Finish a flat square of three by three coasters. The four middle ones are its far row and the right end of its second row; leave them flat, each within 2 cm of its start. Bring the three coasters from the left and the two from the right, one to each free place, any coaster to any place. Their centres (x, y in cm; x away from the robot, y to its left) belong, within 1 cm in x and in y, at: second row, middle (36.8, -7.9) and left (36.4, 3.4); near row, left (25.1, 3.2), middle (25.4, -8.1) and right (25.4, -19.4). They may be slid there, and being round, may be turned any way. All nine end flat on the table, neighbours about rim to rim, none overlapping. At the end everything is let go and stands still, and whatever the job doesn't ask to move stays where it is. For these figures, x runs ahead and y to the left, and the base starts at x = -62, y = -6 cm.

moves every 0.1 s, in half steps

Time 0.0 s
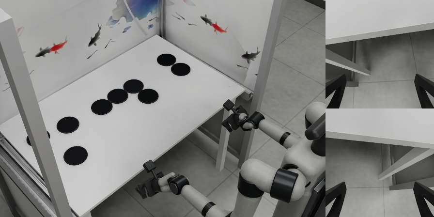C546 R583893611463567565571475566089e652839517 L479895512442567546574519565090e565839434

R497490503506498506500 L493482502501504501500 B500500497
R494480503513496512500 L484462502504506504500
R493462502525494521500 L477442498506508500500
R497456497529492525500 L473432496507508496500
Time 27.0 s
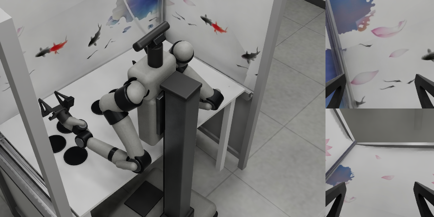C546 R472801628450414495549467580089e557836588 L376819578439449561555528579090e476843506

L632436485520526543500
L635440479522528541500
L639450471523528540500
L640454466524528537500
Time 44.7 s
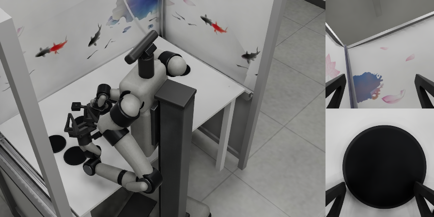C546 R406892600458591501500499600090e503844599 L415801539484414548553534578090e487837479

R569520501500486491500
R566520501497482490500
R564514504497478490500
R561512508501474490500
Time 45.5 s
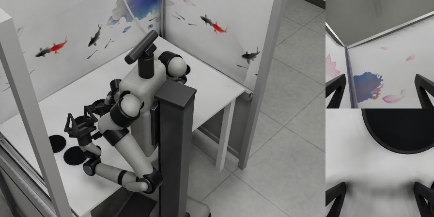C546 R426893601469594488465501594090e517829623 L415801539484414548552534578090e487837479

R558506532505466488500e505408593
R558508539507468492500
R552508547506468494500
R551506545506470494500
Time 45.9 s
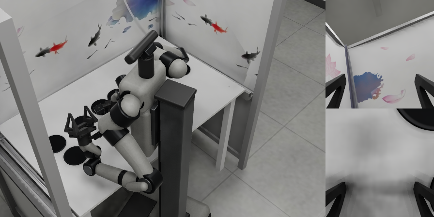C546 R436893605475595482444501583090e518813637 L415801538484414548552534578090e487837479

R552506547506472494500
R549504549504474495500e504412541
R549504549503476496500e503414535
R545504558504478495500
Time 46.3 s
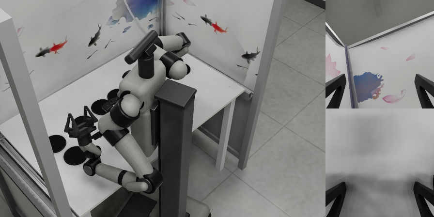C546 R444893611479595479430501572090e520798644 L415801538484414548552534578090e487837479

R541506555505480497500
R535506549504484498500
R528506535501488497500
R522504533503492496500
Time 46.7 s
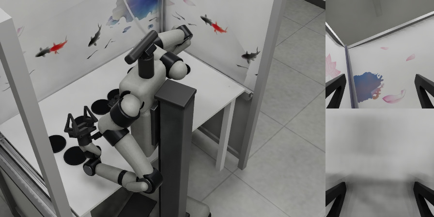C546 R449893617481595476423501564089e522789646 L415801538484414548552534578090e487837479

R521506534505492497500e494470506
R520506533505494497500e493472504
R512504530505496497500
R511504528
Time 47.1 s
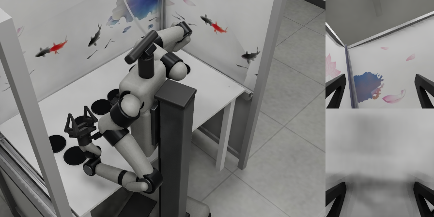C546 R451893619483596476421501561089e521786647 L415801538484414548552534578090e487837479

R512504527504496498500
R511504526
R511502524
R511500524504496498500
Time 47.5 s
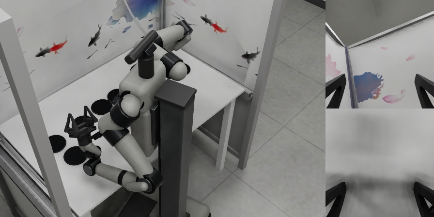C546 R453893621483596477420501560089e521784647 L415801538484414548552534578090e487837479

R509500520
R503500514
R498498510
R498498510
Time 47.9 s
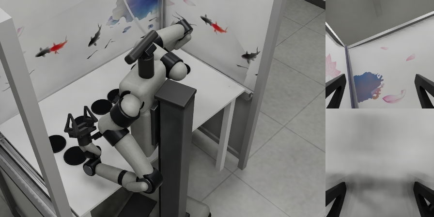C546 R454893623484596477420501559089e522783647 L415801538484414548552534578090e487837479

R498500510
R498500508
R498500505
hold
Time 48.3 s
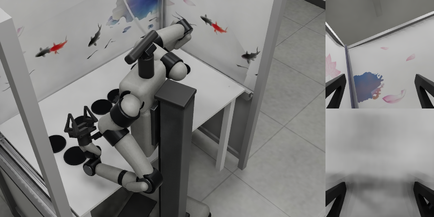C546 R454893623484596477419501559089e522783647 L415801538484414548552534578090e487837479

hold
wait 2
R488490486
R478482471
R478482476
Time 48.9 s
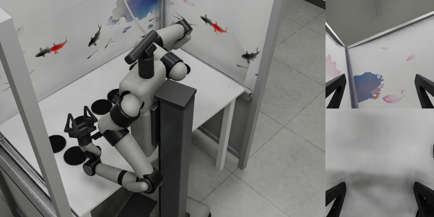C546 R452891622484596478419500559089e521783647 L415801538484414548552534578090e487837479

R483474473504500498500
R491466480511502492500
R490452481511500492500
R491450491512498493500e480474504
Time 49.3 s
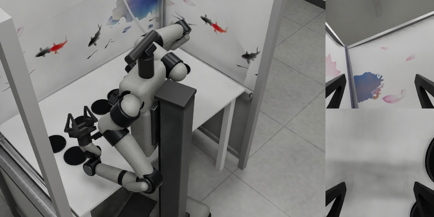C546 R450884618490598484419501559089e520783647 L415801538484414548552534578090e487837479

R498470501509500495500e483476502
R492486506
R490496510
hold
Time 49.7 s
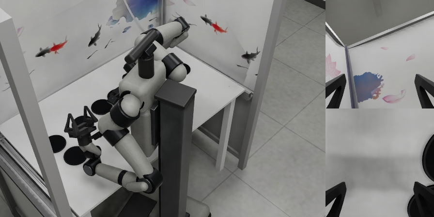C546 R450882618491599487419500558089e518780647 L415801538484414548552534578090e487837479

hold
hold
hold
R496500497498506501500
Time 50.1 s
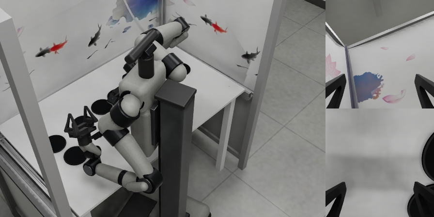C546 R450882618491599487420500559089e518780647 L415801538484414548552534578090e487837479

R493500495498510501500
R485498490497518504500
R485500481496522505500
R479500473492528506500e484516500
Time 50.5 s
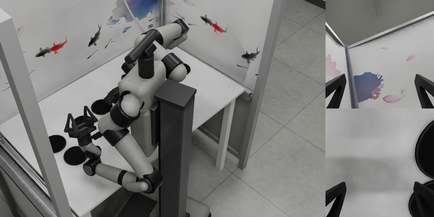C546 R447881617486598487429499570089e517783647 L415801538484414548552534578090e487837479

R470496466489532508500e479518500
R462494471491534509500
R455490474495534512500
R460498463491530514500
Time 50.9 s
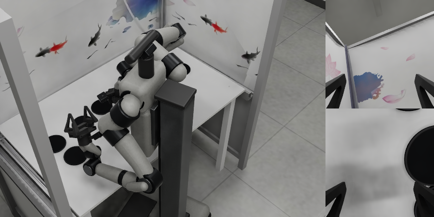C546 R439880613475596487448498585089e514789647 L415801538484414548552534578090e487837479

R464502454489528513500
R459506454490522515500e484542491
R452508458491514516500e481540490
R468514470494506510500
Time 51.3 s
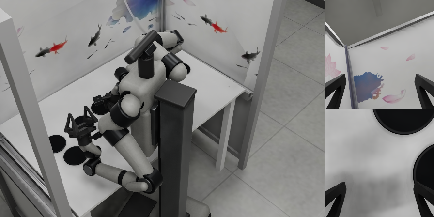C546 R432881605466593486459499591089e512797645 L415801538484414548552534578090e487837479

R473512480496502509500
R487508489497500506500
R495504496
hold
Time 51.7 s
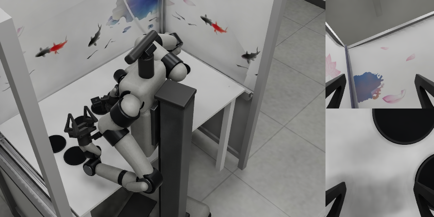C546 R430882603463592485460499592089e511800644 L415801538484414548552534578090e487837479

R500502496
R500502496
hold
hold
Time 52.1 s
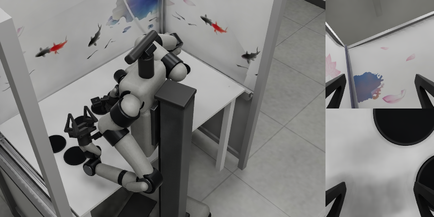C546 R430883602462591484460499592089e511800644 L415801538484414548552534578090e487837479

hold
hold
R487500500497496504500
R474498503495492507500
R448498510494486514500
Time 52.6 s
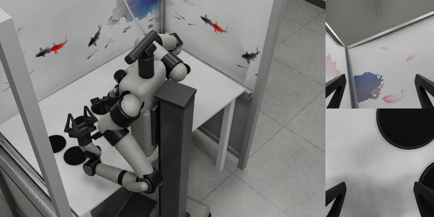C546 R428884602461590479456502590089e510800644 L415801538484414548552534578090e487837479

R421492513493484522500
R388486512493492522500
R372484507492500518500
R376482496495518512500
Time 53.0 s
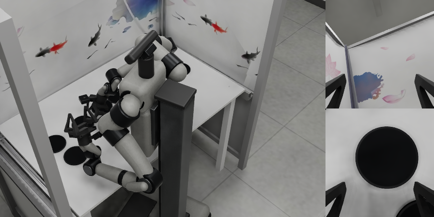C546 R407883605451583474454500589089e503806642 L415801538484414548552534578090e487837479

R392486492499534503500
R426496485502542492500
R450506484502540487500
R473512483500536484500e464592417
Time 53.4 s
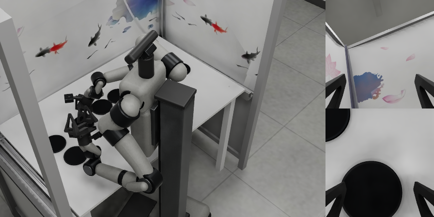C546 R393882604450586490479499598089e491820631 L415801538484414548552534578090e487837479

R480512488500536484500e478620371
R489514483500530487500
R495512466493524488500
R498506483497516490500e481538422
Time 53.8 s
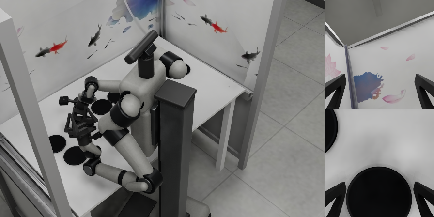C546 R390884602456590499498500600089e488837611 L415801538484414548552534578090e487837479

R497504499502514495500
R501504493
R504502498
R504500507
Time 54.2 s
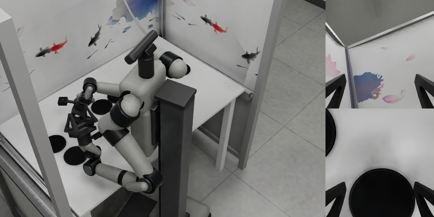C546 R390885601457590500502501600089e486839606 L415801538484414548552534578090e487837479

R504500507
R504500507
R502500504
hold
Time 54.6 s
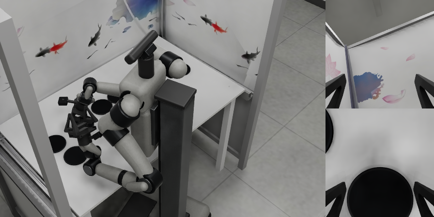C546 R390885602458591501502500600089e486839606 L415801538484414548552534578090e487837479

hold
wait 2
R488512502499500498500
R476520502
R476514502
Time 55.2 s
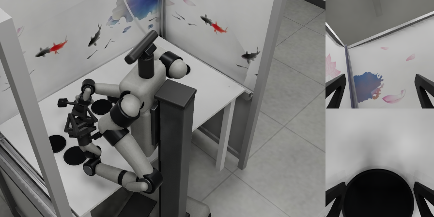C546 R390888603461592502503499600089e484839606 L415801538484414548552534578090e487837479

R475506495
R479512495498498501500e487504480
R486514494e489506474
R492512486
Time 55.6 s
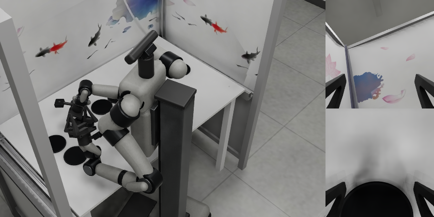C546 R385889603460591502503498600089e481839603 L415801538484414548552534578090e487837479

R500518491
R502516495
R499510494
R497510495e504508482
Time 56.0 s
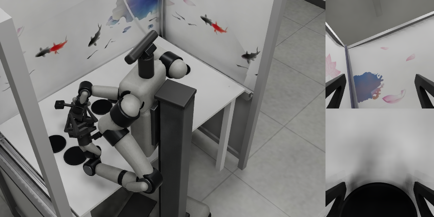C546 R386892603461592503503498600089e481839603 L415801538484414548552534578090e487837479

R499512494e506508481
R501510490
R504508491
R506510490
R505510488
R502508487
R503508489
R503508489
R503508489
R502508492
R502508492
R504508491
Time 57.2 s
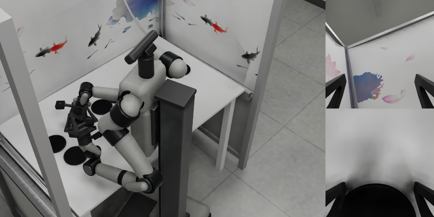C546 R386893603460592503503499600089e482840601 L415801539484414548552534578090e487837479

R504508491
R502508492
R503508494
R502506492
R502508492
R502508492
R502508492
R502498492
R502488492
R503488494
R500492496
R498496496
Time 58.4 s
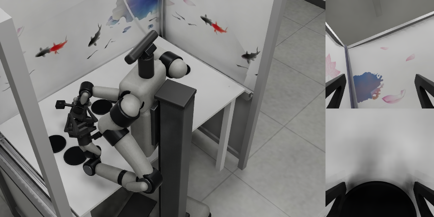C546 R387892603460592502503499600089e482840600 L415801539484414548552534578090e487837479

R500496496
R500496496
R500496496
R498498496
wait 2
R502504499
R504510500
R511514499
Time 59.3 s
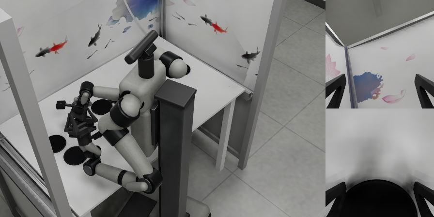C546 R387892603460592502503499600089e483840601 L415801539484414548552534578090e487837479

R517514498
R524514498
R533518498500502500500
R539518497e537516480
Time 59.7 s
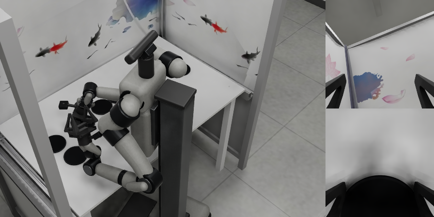C546 R390893602458591501503500600089e487841600 L415801539484414548552534578090e487837479

R544518497501504497500e538516477
R550518496499504494500
R554520498500502491500
R555518500502500492500
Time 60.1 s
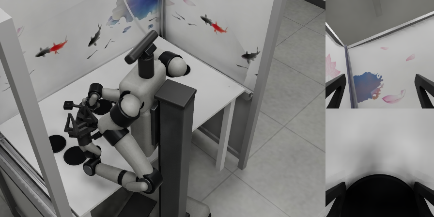C546 R396892601457590501504501600090e494843598 L415801539484414548552534578090e487837479

R555518500502500492500
R557520501502498492500
R556518499501496493500
R556518499501494493500
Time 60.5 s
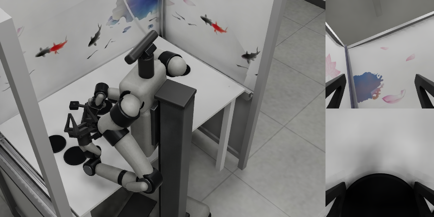C546 R403892602458591501502500600090e500844599 L415801539484414548552534578090e487837479

R555518497501492493500e543498509
R555518497501490493500
R555518497501490493500
R556518499501486490500
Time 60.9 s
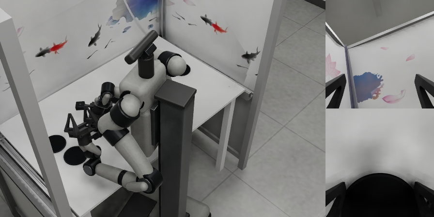C546 R411892602459591498496500600090e508842603 L415801539484414548552534578090e487837479

R555518500501484490500
R555516500501480490500
R554514503501478490500e531464565
R553514506501476488500e521458573
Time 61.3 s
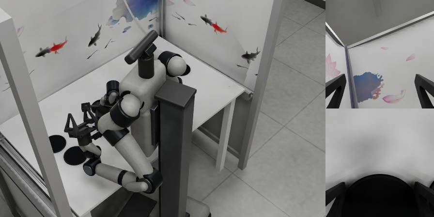C546 R419893601463593493482500598090e513837613 L415801538484414548552534578090e487837479

R551512511504476486500
R551510514505474488500
R550510516505472488500
R547508520506472490500
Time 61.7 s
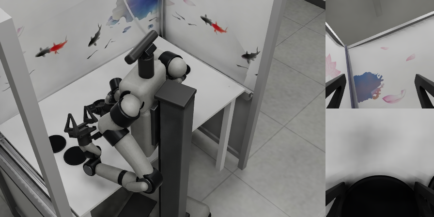C546 R427893602470595488464500593090e515827626 L415801538484414548552534578090e487837479

R546506523504474491500
R545506526503474494500e503420569
R543506529504474495500e503416564
R543508538507476496500
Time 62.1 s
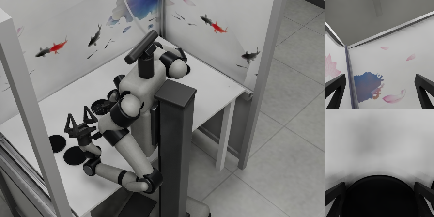C546 R434893604476595483447502585090e516814637 L415801538484414548552534578090e487837479

R539506543505478497500
R540506542505478497500
R540506542505480497500
R537506539504480500500e502432526
